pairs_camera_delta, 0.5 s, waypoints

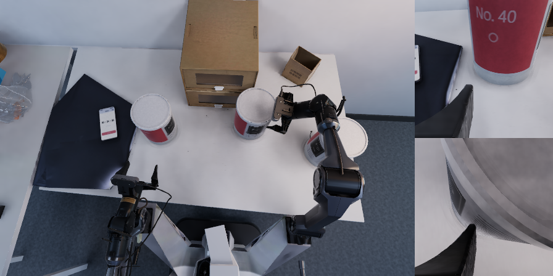R 254 -92 894, -46 1 89, 21 -97 12, 100. L -245 108 854, 12 -77 62, 99 14 -2, 100. Camera 958, -3 -34 -94

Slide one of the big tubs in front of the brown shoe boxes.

R: position x=-89 y=+25 z=+7 rotation rx=-2.0 ry=-8.8 rz=-8.3 | L: grip=-2
